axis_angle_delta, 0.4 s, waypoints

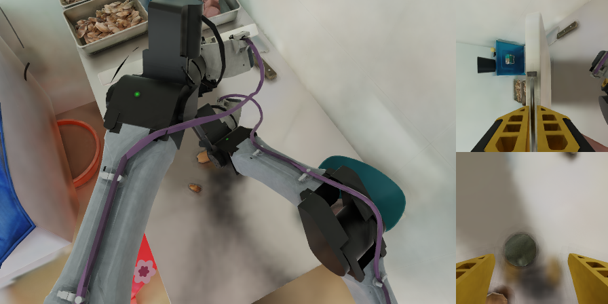R 518 22 51, 68 -16 -72, -24 -97 -1, 81. L 500 80 358, 85 -16 -50, -52 -19 -83, 4. Camera 90 68 750, 47 -5 -88, -11 -99 0

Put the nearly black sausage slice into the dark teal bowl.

right position: 1.6 1.7 -3.9; rotation: -1.00 -0.02 0.00 1.5; gripper: 8.2
left position: 0.4 0.0 1.2; rotation: -0.22 -0.98 0.00 2.6; gripper: 0.0
